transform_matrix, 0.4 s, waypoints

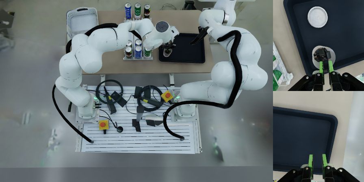R 438 -504 153, 0 0 -100, 8 -100 0, 19. L 353 -242 108, 15 -29 -95, -25 -94 24, 13. Camera -242 6 1151, 24 0 -97, -1 -100 0
right matrix: 0.997 0.075 -0.003 0.438 0.075 -0.997 0.004 -0.504 -0.003 -0.004 -1.000 0.153; gripper: 0.019
left matrix: 0.957 -0.249 0.148 0.353 -0.200 -0.937 -0.285 -0.242 0.210 0.243 -0.947 0.108; gripper: 0.013

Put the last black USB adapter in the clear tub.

right matrix: 0.997 0.076 -0.003 0.438 0.076 -0.997 0.004 -0.504 -0.003 -0.004 -1.000 0.153
left matrix: 0.957 -0.249 0.151 0.360 -0.199 -0.938 -0.285 -0.235 0.212 0.242 -0.947 0.095; gripper: 0.003
